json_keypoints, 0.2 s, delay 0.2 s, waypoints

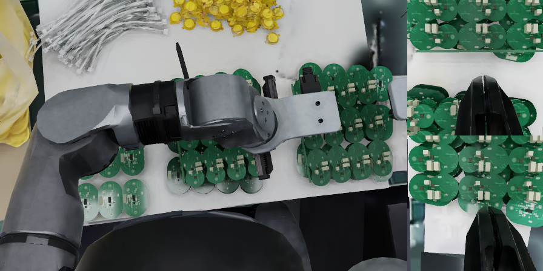R 215 -271 51, -4 42 -91, 99 10 0, 0. L 198 -118 52, 2 -41 -91, -100 -9 1, 0. Camera 100 -2 726, 15 -1 -99, -6 -100 0
{"right": {"points": [219.7, -320.9, 159.8, 204.9, -272.0, 50.7, 224.8, -270.0, 50.7]}, "left": {"points": [194.8, -68.5, 161.1, 187.6, -118.6, 51.8, 207.6, -116.8, 51.6]}}

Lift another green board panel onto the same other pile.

{"right": {"points": [217.5, -328.6, 159.8, 202.4, -279.7, 50.8, 222.3, -278.1, 50.6]}, "left": {"points": [195.5, -76.4, 163.0, 189.1, -126.6, 53.8, 209.1, -124.9, 53.6]}}
